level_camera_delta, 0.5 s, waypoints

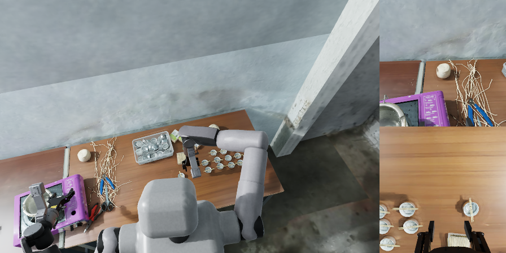R -22 1158 505, 3 99 -14, -98 0 -22, 50. L -619 1040 334, -19 59 78, 97 0 24, 70. Camera 1269, -2 83 56, 100 3 0

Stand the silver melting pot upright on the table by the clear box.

R500500500500500500501 L393506350501476501500
